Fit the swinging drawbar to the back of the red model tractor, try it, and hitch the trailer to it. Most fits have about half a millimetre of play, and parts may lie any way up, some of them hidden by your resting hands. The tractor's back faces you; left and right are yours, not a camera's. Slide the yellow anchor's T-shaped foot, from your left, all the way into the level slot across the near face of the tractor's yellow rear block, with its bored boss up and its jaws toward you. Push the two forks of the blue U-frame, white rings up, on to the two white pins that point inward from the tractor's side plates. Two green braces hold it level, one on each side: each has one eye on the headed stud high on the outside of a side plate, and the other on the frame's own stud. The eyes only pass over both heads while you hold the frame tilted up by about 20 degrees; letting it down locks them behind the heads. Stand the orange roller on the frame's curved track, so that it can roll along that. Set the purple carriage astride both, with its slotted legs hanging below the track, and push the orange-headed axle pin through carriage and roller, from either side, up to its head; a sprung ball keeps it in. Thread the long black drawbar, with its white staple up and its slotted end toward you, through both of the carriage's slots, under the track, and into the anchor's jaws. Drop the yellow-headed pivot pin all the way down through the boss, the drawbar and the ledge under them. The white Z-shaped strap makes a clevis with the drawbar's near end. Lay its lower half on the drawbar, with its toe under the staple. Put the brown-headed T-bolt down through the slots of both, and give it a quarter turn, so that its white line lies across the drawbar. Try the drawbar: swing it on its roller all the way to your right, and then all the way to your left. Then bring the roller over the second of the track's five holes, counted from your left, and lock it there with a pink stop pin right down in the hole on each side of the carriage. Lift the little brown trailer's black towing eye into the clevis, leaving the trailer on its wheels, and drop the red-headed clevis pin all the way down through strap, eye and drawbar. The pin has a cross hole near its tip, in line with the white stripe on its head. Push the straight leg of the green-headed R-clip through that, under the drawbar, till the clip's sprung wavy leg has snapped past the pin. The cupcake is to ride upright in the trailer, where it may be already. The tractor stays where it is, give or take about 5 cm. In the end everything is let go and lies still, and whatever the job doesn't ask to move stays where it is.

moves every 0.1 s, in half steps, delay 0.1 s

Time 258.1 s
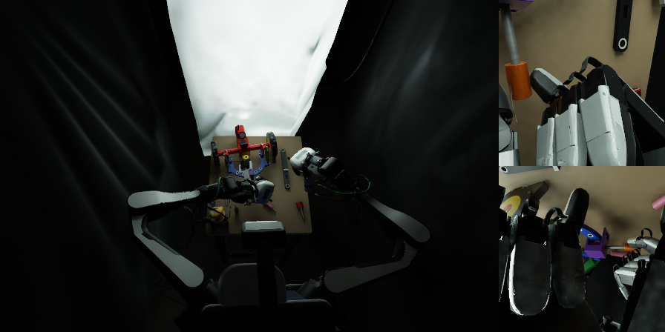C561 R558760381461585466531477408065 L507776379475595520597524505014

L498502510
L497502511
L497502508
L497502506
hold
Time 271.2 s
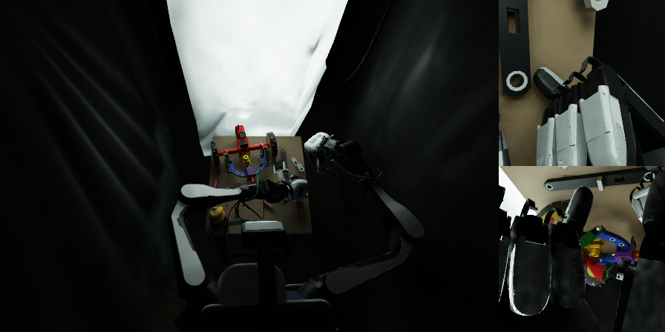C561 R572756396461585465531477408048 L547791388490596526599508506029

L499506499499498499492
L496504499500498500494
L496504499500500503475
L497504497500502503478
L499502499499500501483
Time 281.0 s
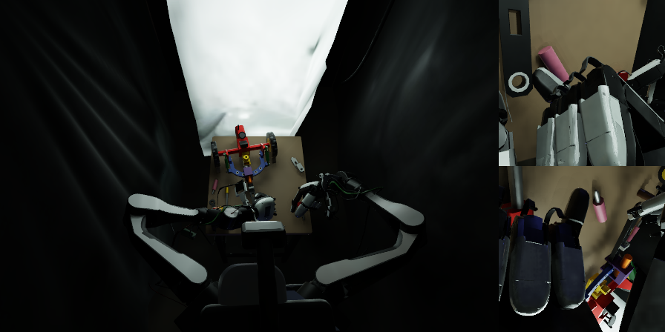C561 R551776353406514469504414449065 L510782363490597523597505522020

L500500514
L501498513
L501498513
L503498511
L503498509
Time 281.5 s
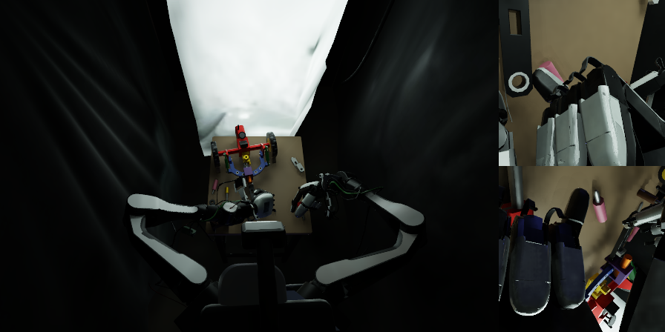C561 R551776353406514469504414449065 L509782367490597523597505522020

L504498501
L506498497
L504498496
L506498494
L506498497
L506500497
L504500496
L503500497
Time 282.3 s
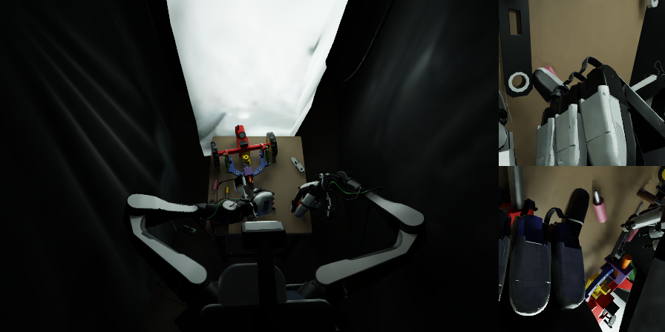C561 R551776353406514469504414449065 L509782368491597523597504522020

hold
hold
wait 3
L503502483
L507504468
L509502460
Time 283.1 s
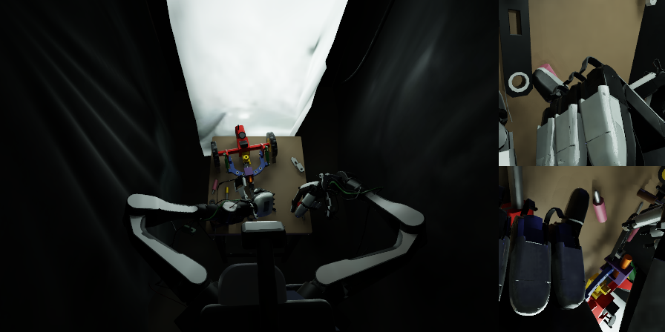C561 R551776353406514469504414449065 L510782365491597524597504522020

L506502463
L506502466
L506502466
L506502466
L506500466
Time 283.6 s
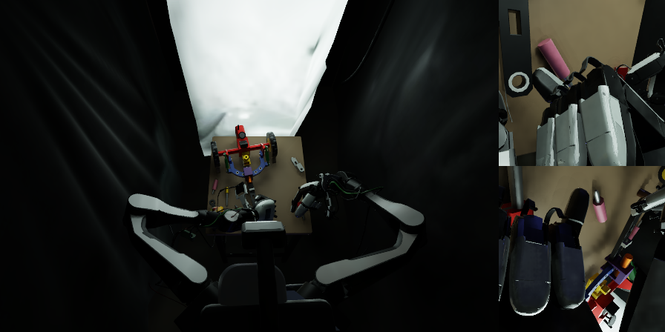C561 R551776353406514469504414449065 L511782358490597524597504522020

L507500465
L507502465
L507502465
L506502466
L507502465
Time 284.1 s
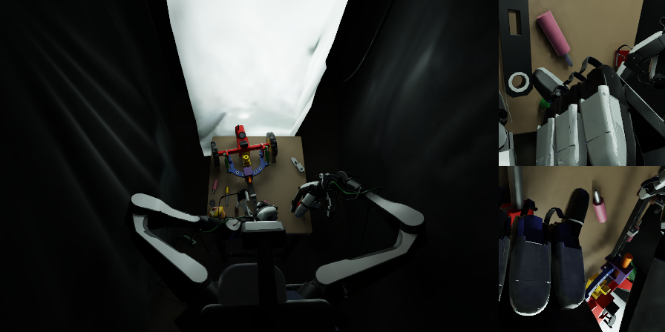C561 R551776353406514469504414449065 L512782352490597524597504522020

L507502465
L507502468
L506500472
L504500476
L502502484
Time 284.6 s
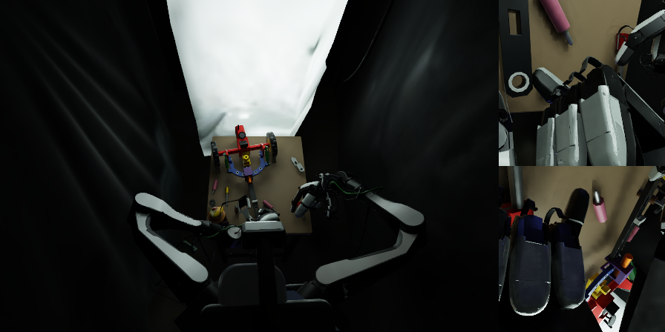C561 R551776353406514469504414449065 L513782346490597524598504522020

L502502484
L500502486
L502502482
L502502482
L503504486
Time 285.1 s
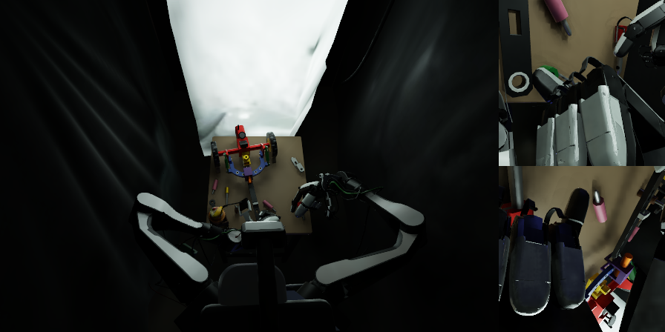C561 R551776353406514469504414449065 L514781343491597524598504521020

L501502493
L499502496
L497502497
L497504497
hold
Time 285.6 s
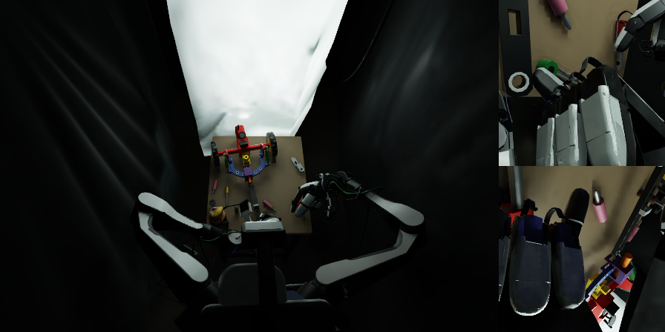C561 R551776353406514469504414449065 L514782342491597524598504521020

hold
hold
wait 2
L496498501499504507490
L493498501497510514490
L493496504498510516490
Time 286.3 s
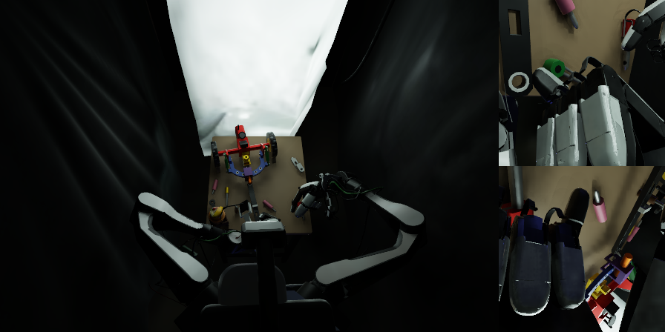C561 R551776353406514469504414449065 L513782341485596522598512517020

L493496507498510516490
L494498506498504510490
L500496506
L503496506
L501498504
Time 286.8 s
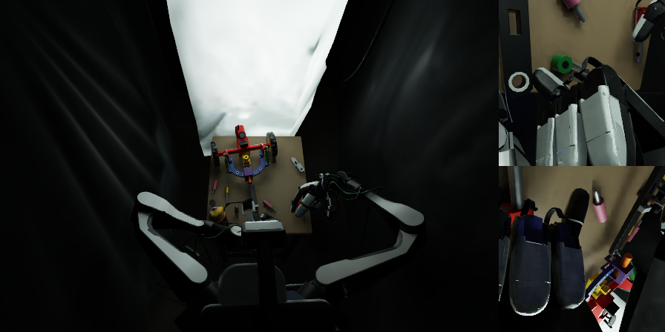C561 R551776353406514469504414449065 L512782341480595522598517513020

hold
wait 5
L496502504501502499490
L491502508
L487502510501502499490
L489502511
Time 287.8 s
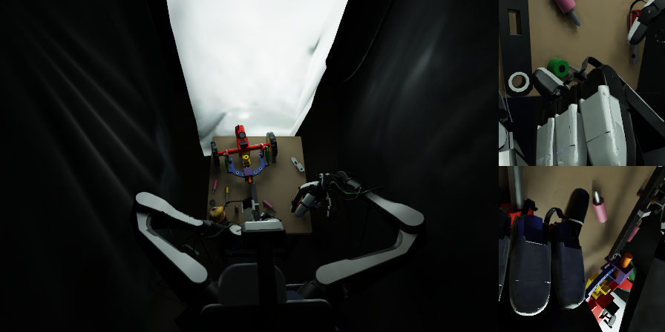C561 R551776353406514469504414449065 L512782343482595524598516512020

L491502514
L494500514
L496500510
L497498508
L499498507
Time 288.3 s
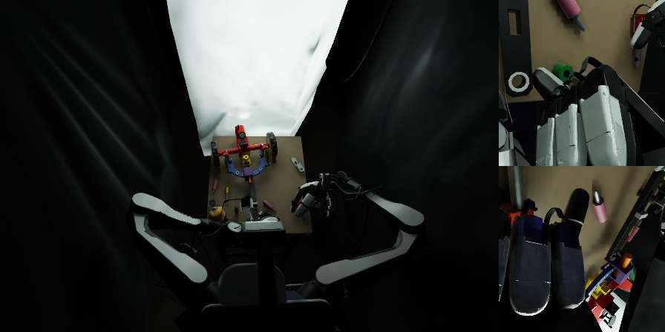C561 R551776353406514469504414449065 L511782344482596523598516512020

L499498507
L499498507
L499498507
L499498507
L499498507
L497500506
L497500506
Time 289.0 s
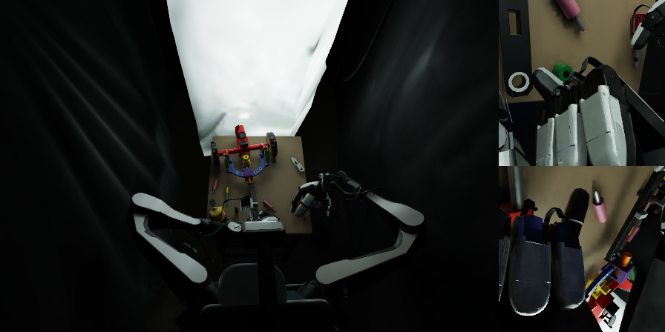C561 R551776353406514469504414449065 L511782344482596522598515512020

L499498504
L499498504
L499500504
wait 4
L499500493
L500500486
L502500482
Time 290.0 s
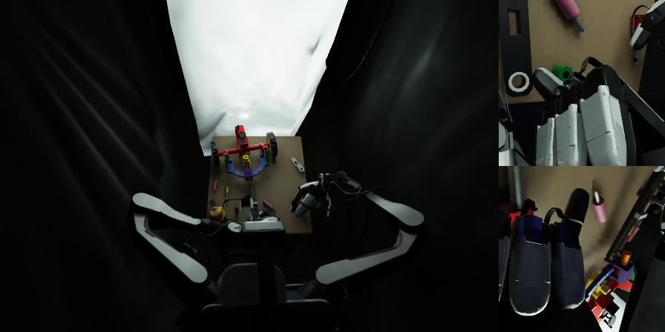C561 R551776353406514469504414449065 L511782344482595524598515512020

L499502482497500494490
L496504482497500489490
L492506483497502489490
L490506482497502491490
L490508479496500490490
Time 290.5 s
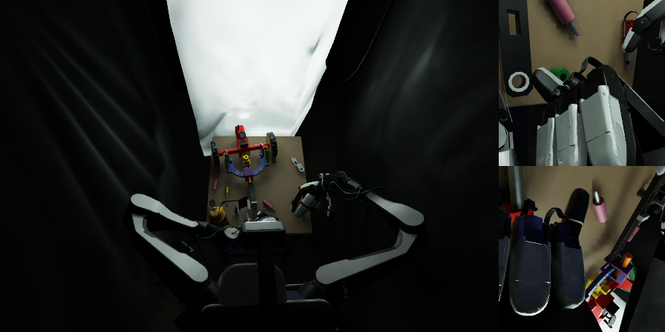C561 R551776353406514469504414449065 L510781345488595528599508514020

L493508476494502489490
L492508477494502489490
L490508479496500490490
L493510479496502496490
L496510479493502499490
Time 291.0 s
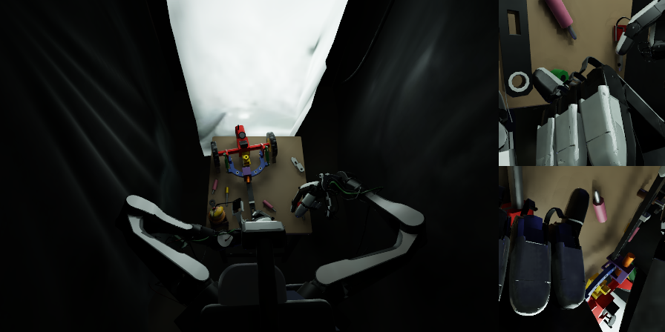C561 R551776353406514469504414449065 L508782345496595531599499515020

L499508479492500500490
L500506480492502500490
L502506479492502500490
L503506483492502500490
L503506486494500500490
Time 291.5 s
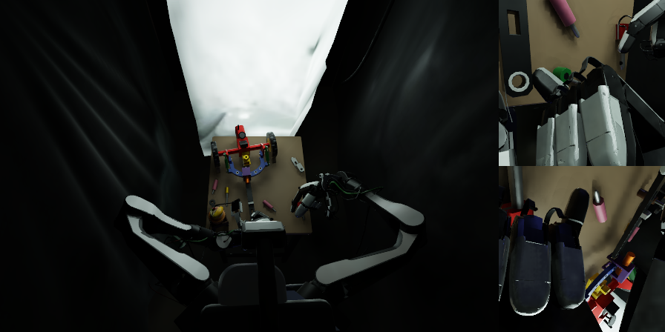C561 R551776353406514469504414449065 L508782344496596529599499514020

L503502492
L501500496
hold
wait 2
L497502497500504500490
L493502496501508501490
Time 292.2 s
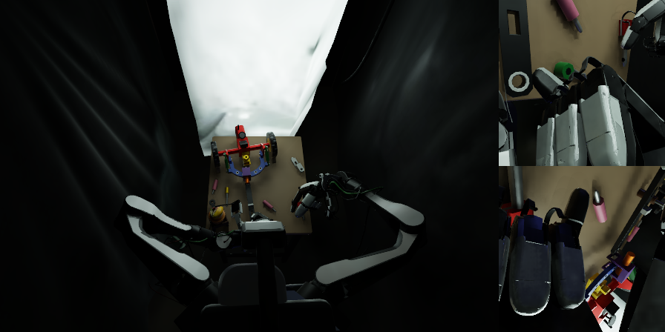C561 R551776353406514469504414449065 L508782343497596528599499514020

L487502496504508501490
L480502500504506501490
L482502501504506501490
L482502501504506504490
L486500503
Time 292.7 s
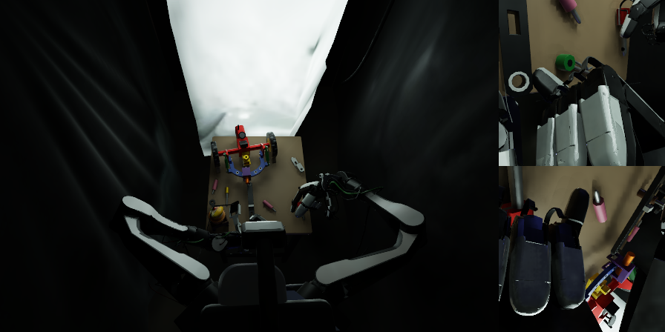C561 R551776353406514469504414449065 L506782341499595531600499507020

L491500503
L496500501
hold
hold
L496496504
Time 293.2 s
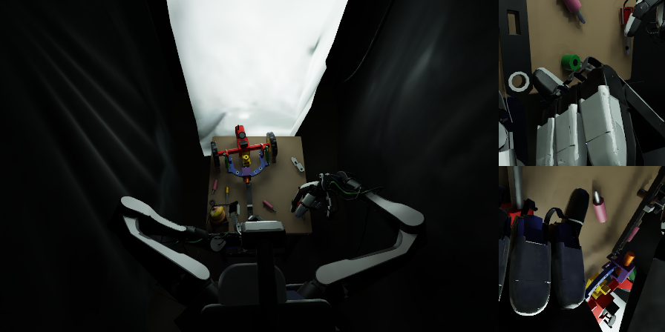C561 R551776353406514469504414449065 L505782341498595531600500506020

L496494507501500499490
L494494508
L491494508
L493496507
L496496504
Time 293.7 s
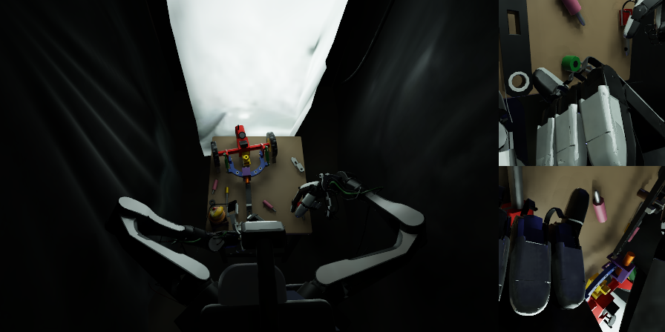C561 R551776353406514469504414449065 L504782342499595531600499506020

L500498503
hold
hold
L501502507
L501506513
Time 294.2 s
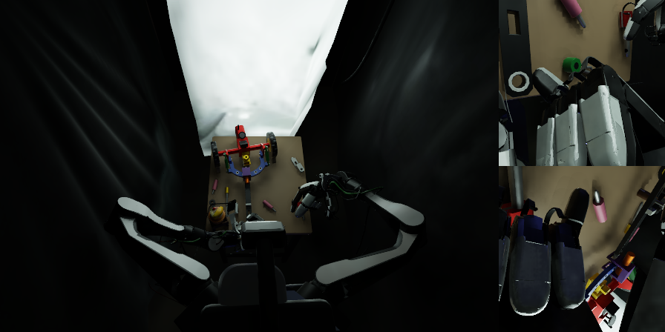C561 R551776353406514469504414449065 L504782343498595531600500506020

L500504511
L498502513
L496500513
L496500513
L496498516
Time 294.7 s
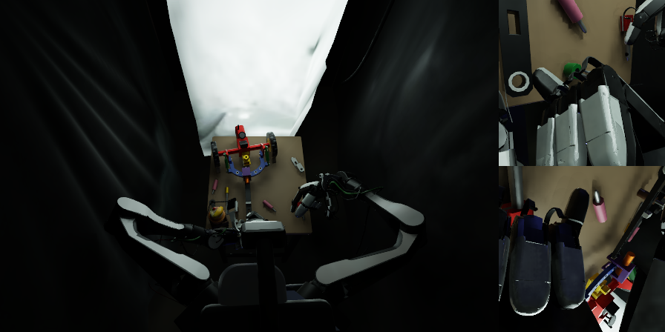C561 R551776353406514469504414449065 L504782345499595531600499506020

L496500516
L496500513
L496500507
hold
hold
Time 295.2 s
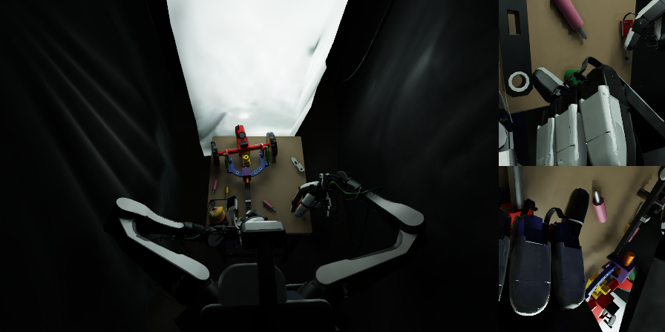C561 R551776353406514469504414449065 L503782346499595531600499506020

hold
L501506507504496501490
L503512514506496503490
L505510517
L510506516503500500490
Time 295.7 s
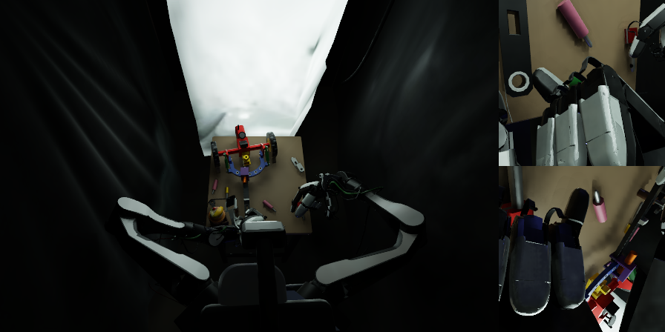C561 R551776353406514469504414449065 L502783349496594534600501509020

L505502517
L501500518
L500500514
L498500513
L498500513
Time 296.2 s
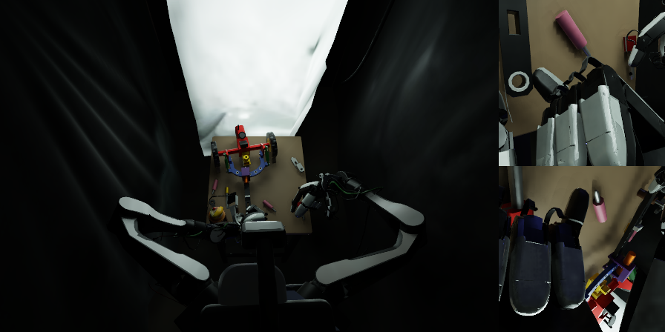C561 R551776353406514469504414449065 L503783352496594534600501508020

L500500511
L498502513
L500502514
L500500511
L500500506
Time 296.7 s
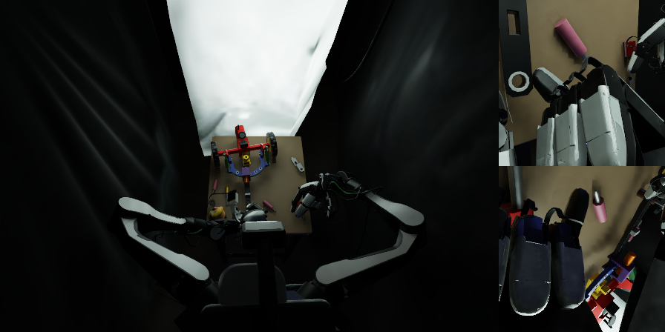C561 R551776353406514469504414449065 L503783355497594534600501508020

hold
hold
hold
L497500511500502503490
L494498523499504504490
L488496531497504503490
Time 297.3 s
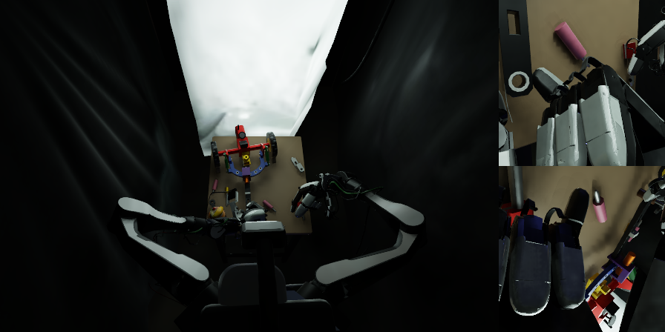C561 R551776353406514469504414449065 L503783357496594534600502506020

L486494534499504504490
L487498535501504504490
L495500532
L500500528
L501498524
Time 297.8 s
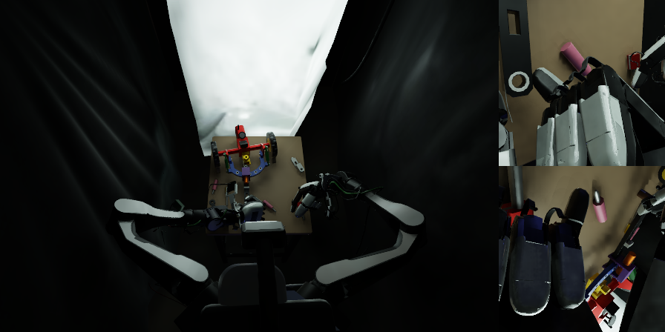C561 R551776353406514469504414449065 L501783364494594533600504506020

L503498514
L503498511500500500490
L503498509
L503498506
hold
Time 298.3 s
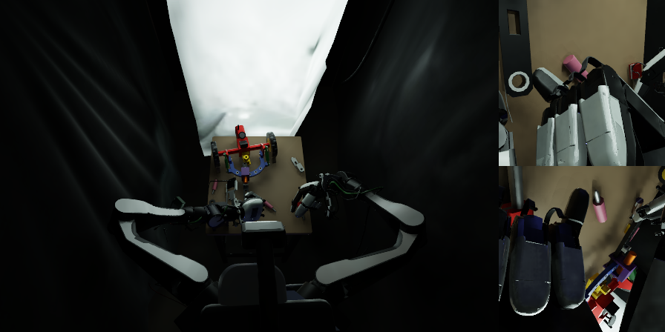C561 R551776353406514469504414449065 L501783366493594532600505506020

hold
hold
hold
hold
hold
